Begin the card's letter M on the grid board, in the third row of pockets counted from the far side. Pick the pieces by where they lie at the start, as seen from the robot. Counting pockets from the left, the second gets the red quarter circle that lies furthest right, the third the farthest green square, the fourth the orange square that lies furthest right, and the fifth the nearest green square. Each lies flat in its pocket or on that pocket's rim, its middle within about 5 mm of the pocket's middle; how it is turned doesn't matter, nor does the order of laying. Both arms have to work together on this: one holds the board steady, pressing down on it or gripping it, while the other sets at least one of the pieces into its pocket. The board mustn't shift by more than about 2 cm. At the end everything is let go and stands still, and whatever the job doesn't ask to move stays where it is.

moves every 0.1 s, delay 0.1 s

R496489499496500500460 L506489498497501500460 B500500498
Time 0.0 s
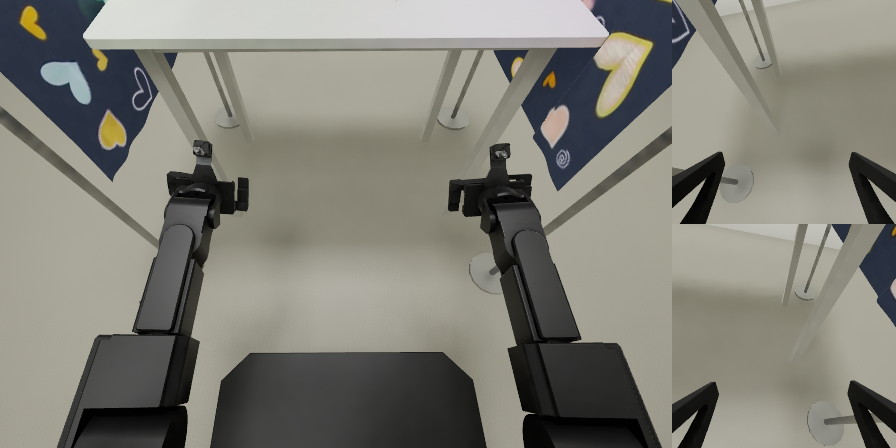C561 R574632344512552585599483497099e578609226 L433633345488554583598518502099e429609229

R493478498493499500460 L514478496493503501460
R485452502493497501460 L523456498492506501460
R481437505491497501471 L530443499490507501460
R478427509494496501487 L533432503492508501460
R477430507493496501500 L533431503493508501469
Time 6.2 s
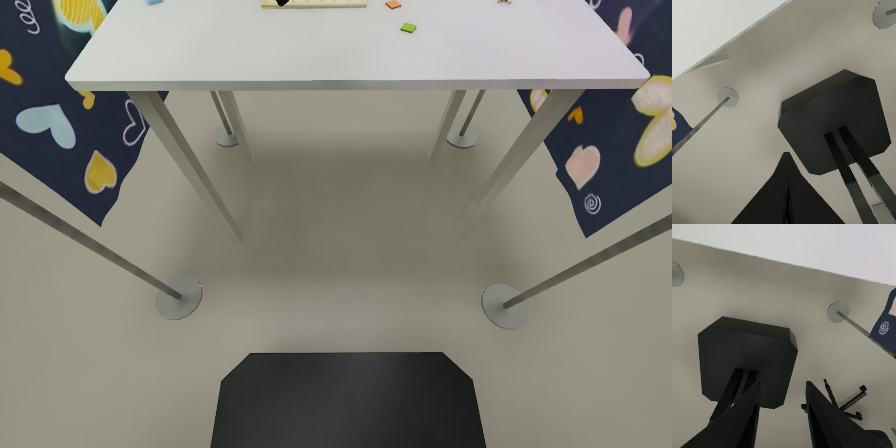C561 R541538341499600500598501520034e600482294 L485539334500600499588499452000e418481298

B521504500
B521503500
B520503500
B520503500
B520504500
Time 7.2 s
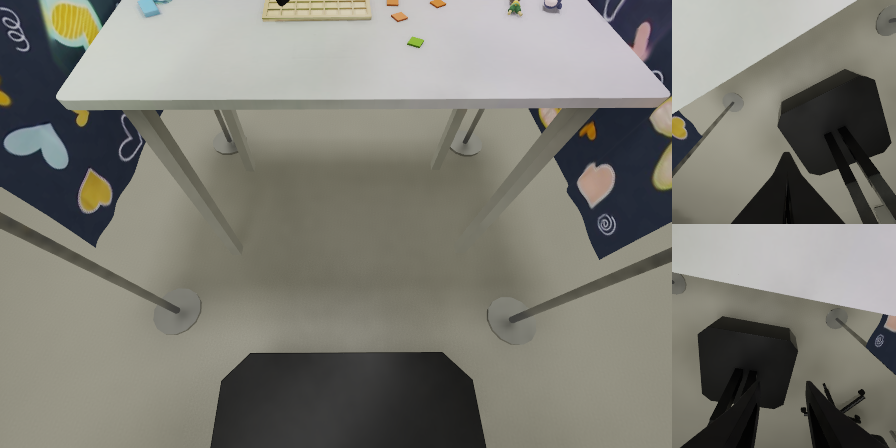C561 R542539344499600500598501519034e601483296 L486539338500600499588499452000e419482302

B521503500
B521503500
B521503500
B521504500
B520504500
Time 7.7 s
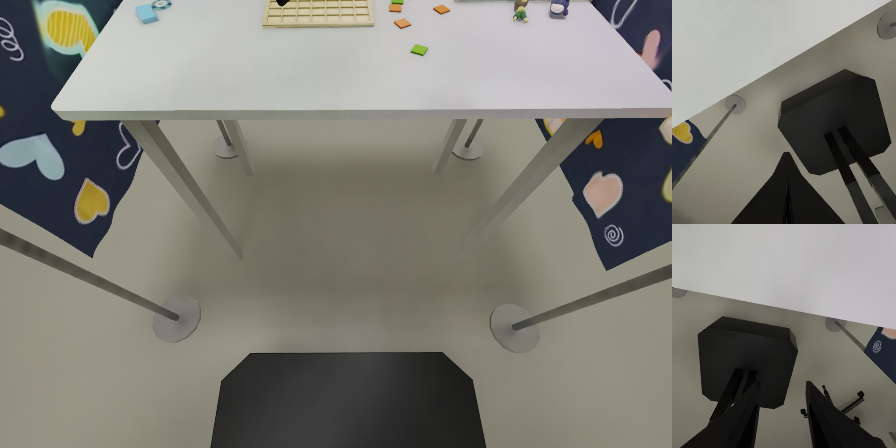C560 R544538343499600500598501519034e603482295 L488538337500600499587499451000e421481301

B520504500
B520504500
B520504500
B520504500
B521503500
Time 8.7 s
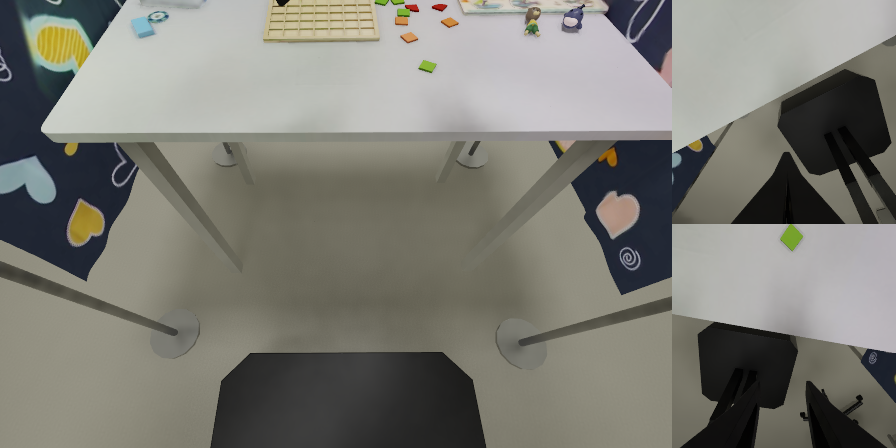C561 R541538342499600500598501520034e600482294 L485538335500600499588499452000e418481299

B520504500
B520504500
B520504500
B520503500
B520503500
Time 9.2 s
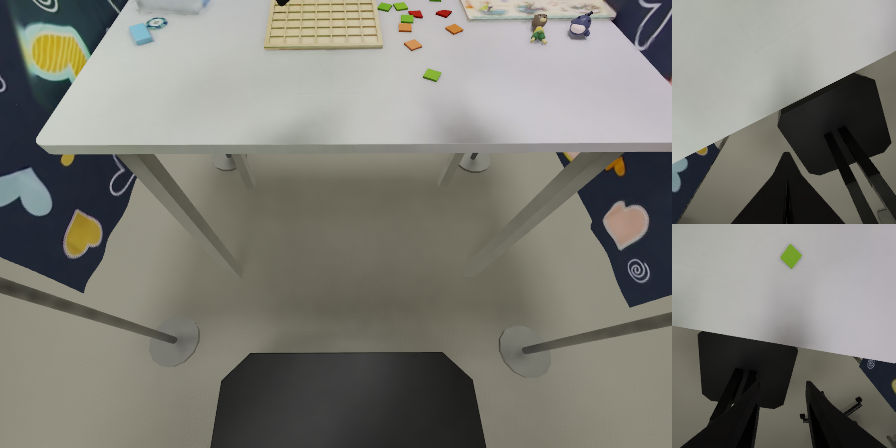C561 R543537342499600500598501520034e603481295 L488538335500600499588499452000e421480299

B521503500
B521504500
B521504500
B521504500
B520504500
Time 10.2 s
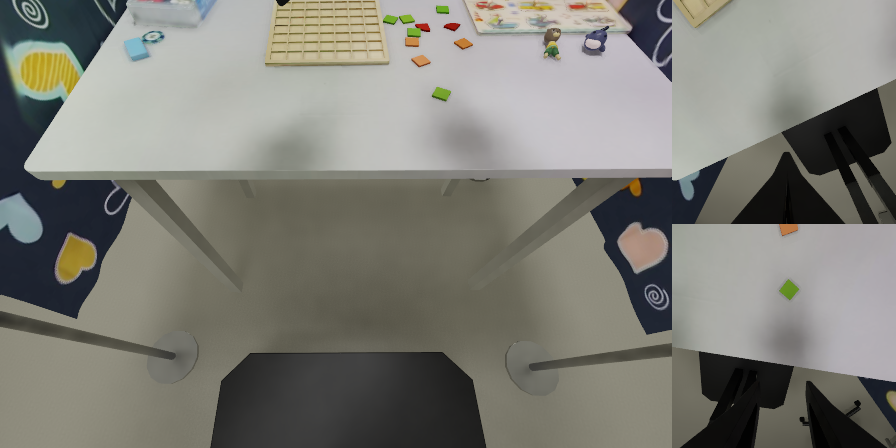C560 R546535341499600500598501520034e605479294 L491535334500600499588499452000e423478298

B521504500
B520504500
B520504500
B520504500
B520504500
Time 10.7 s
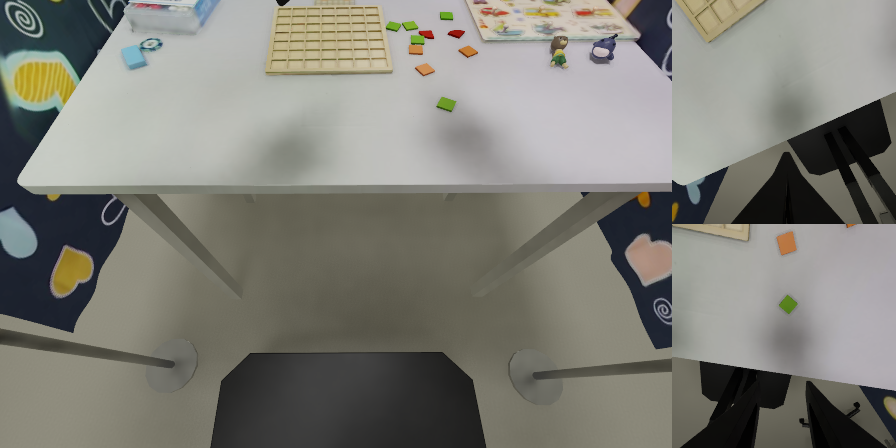C560 R543538344499600500598501519034e602482296 L487538338500600499587499451000e420481302

B520504500
B520503500
B521503500
B521503500
B521504500
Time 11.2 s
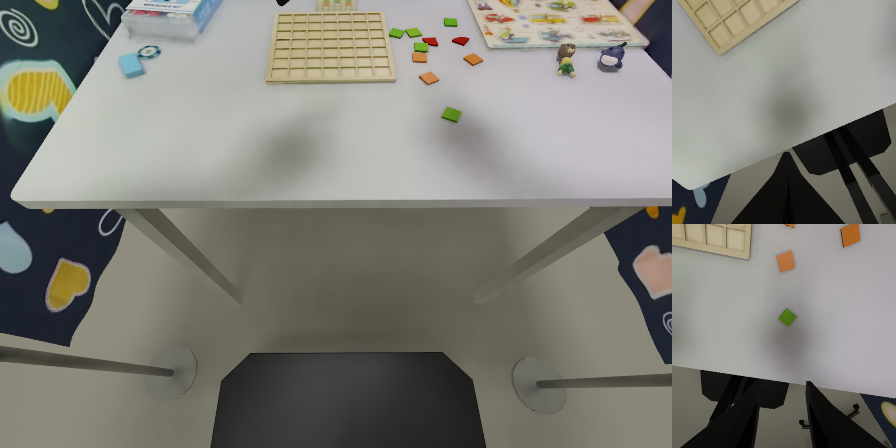C561 R542538343499600500598501521034e601482296 L486538336500600499588499453000e419481300

B521504500
B520504500
B520504500
B520504500
B520504500
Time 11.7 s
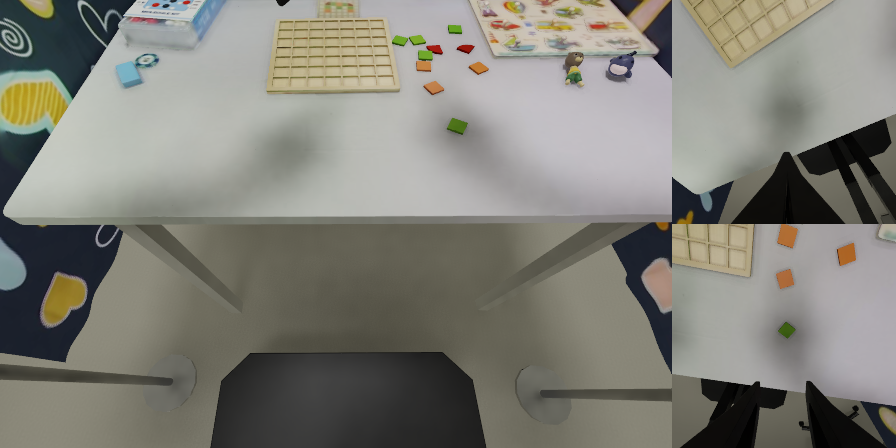C561 R540536341499600500598501520034e600480294 L485536334500600499588499452000e418479297

B520503500
B520503500
B521503500
B521504500
B521504500
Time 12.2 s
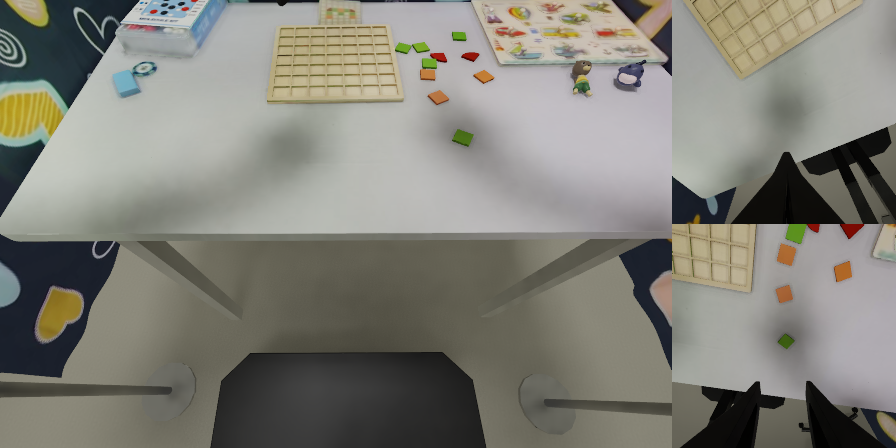C561 R541535342499600500598501519034e600479294 L485535336500600499587499451000e418478300

B521504500
B520504500
B520504500
B520504500
B520503500
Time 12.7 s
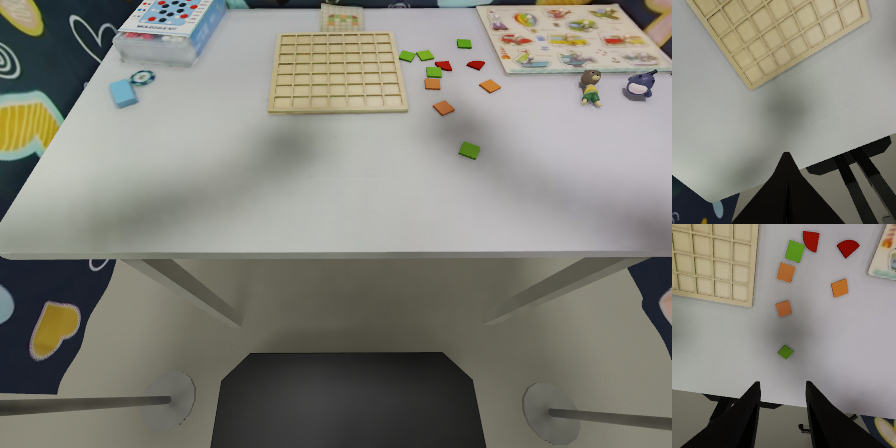C561 R543538344499600500598501518034e602482295 L488538338500600499587499451000e420481302

B520503500
B520503500
B521504500
B521504500
B521504500
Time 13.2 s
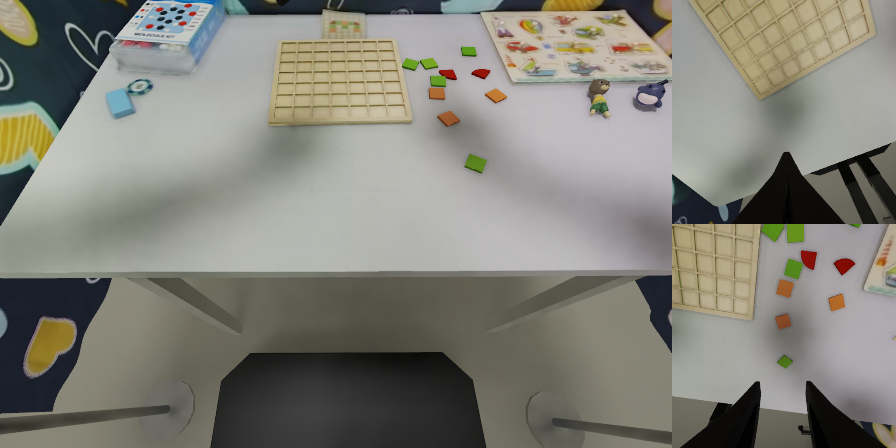C561 R544537342499600500598501520034e603481295 L488538335500600499588499452000e421480299

B521504500
B520504500
B520504500
B520504500
B520503500
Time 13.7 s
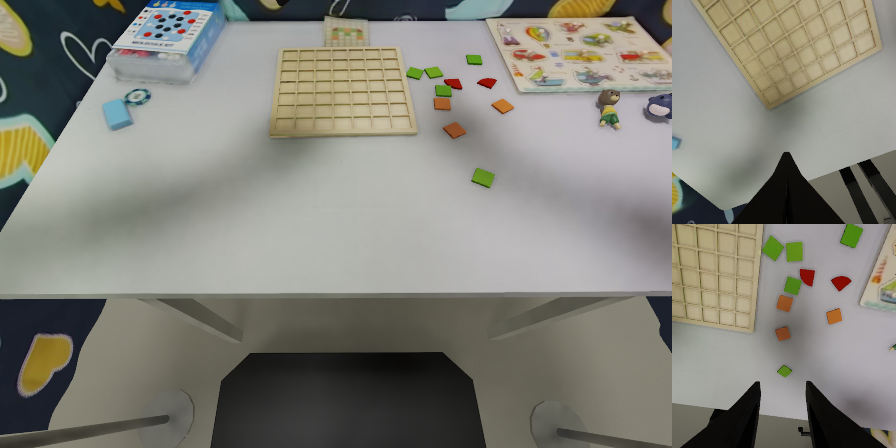C561 R543537343499600500598501520034e602481296 L487537336500600499588499452000e420480300

B520503500
B520503500
B520504500
B521504500
B521504500
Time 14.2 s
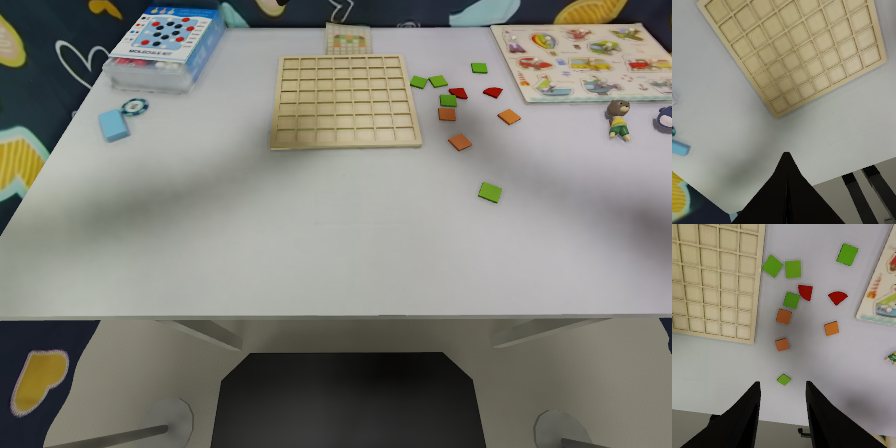C561 R542536342499600500598501520034e602480294 L487537335500600499588499452000e420480298

B521504500
B521504500
B515503500
B510502500
B505501500
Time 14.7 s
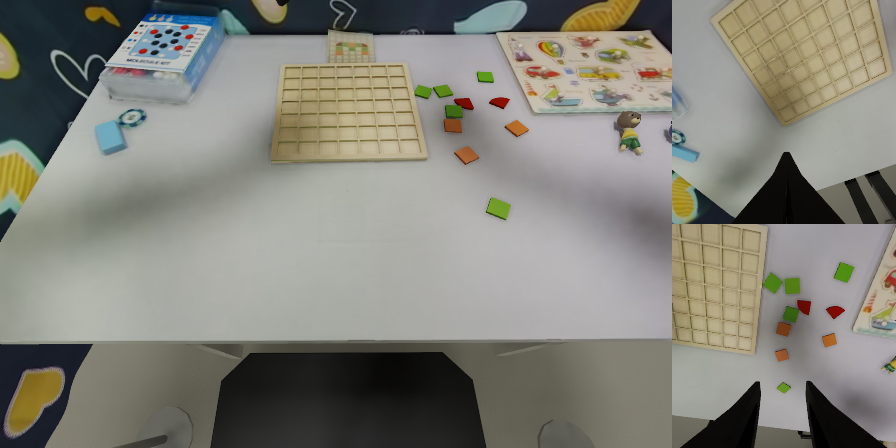C561 R543538340499600500598501520034e602482292 L487539333500600499588499452000e420481297

hold
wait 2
R503503501500496500500 L501502498502502501500
R506506502500492500500 L502506496503503501500
R512512503500487500500 L503511491504505502500
R517517505500484499500e510497492 L504514488506507502500e506485495
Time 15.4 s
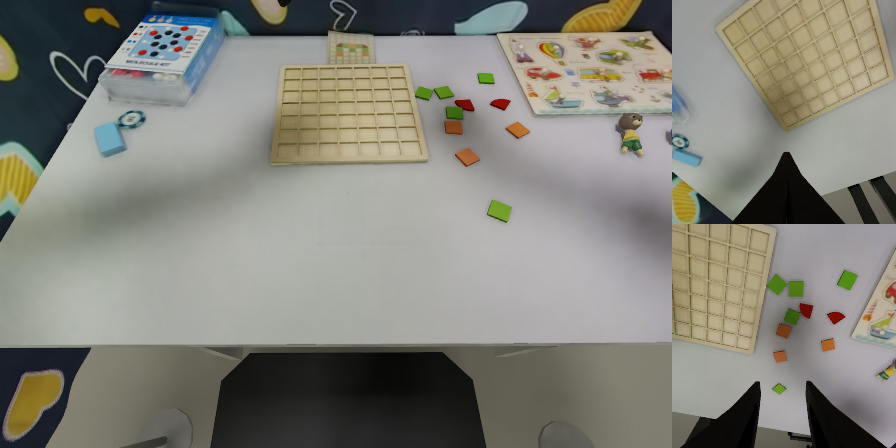C561 R544539340499600501596501529034e603483291 L489540335500600503586501449000e421481299

R519523504498484499500e508497493 L505517486506507503500e508482495
R520517505499485498500 L501512487507507506500
R518510509502486500500 L507512486506508503500
R518514508500485500500 L505516486506508503500
R517520506499484500500e503499498 L505517486505508503500e509493501
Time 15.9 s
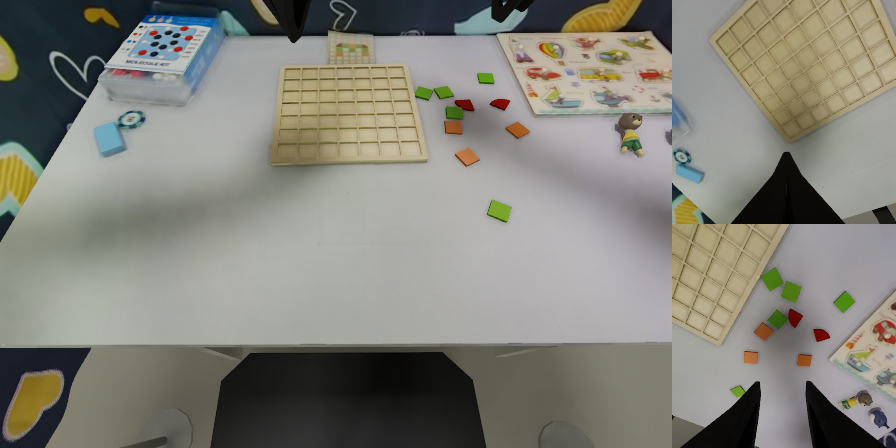C561 R550546341500600502580499560034e607484288 L491547331498599516581511442000e423478299

R519524506498485500500e500497499 L505519484504508503500e511494502
R522518505498486498500 L503517485505508504500
R518511510501486500500 L505513488507508503500
R517515509501485500500 L504516487506507503500
R516521506499485500500 L505518486505508503500
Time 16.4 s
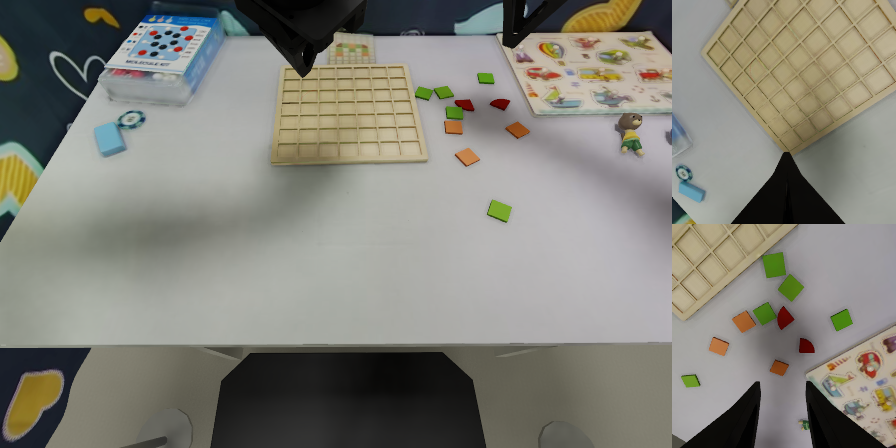C561 R557554343500600501555499584034e609485288 L493554328497596529574521436000e427478300

R515524505499485500500e500510505 L504521486504508503500
R516523507499485500500e499509505 L503522486504507504500
R517522506499485498500 L503521486504508503500
R514523506499485499500 L504520487504508503500
R512524504498484500500 L501521488504507503500
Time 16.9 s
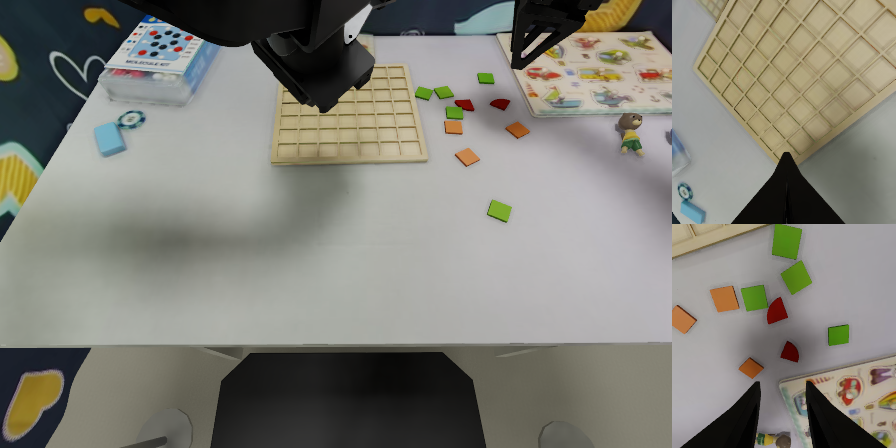C561 R562563345500600502524498597034e609489289 L495562325498591541566532432000e432480303

R510522505499486500500 L503520489504507503500e510516510
R505515504500492500500 L501515489501505503500e505515508
R501512503500493500500 L500515489499504502500
R501511502500491500500 L500510493502504501500
R501513502499493500500 L501511493501504501500
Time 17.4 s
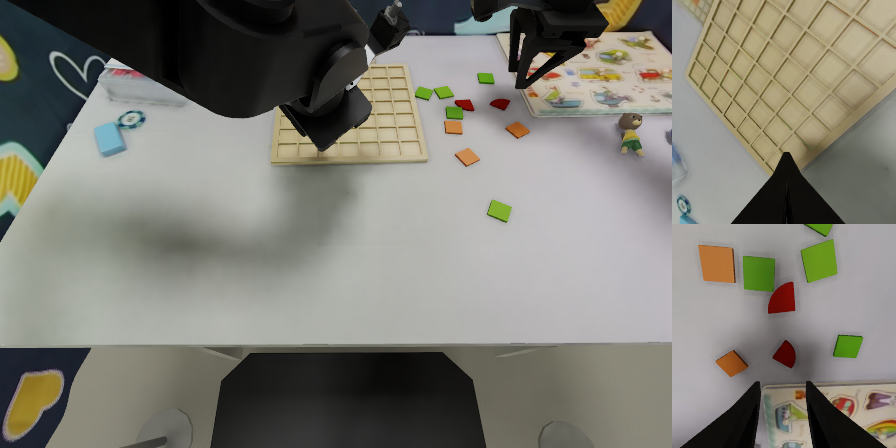C561 R567570346500600502502498600034e609494291 L495568323498588548560540430000e436485306

R501513502499494500500 L501511492500504502500
R500510502499495500500 L501508494501503502500
R499510501499495500500 L502507494501503501500e503510505
R500510502500494500500 L501509494501503501500e501513505
R499511501499494500500 L499512492499502501500
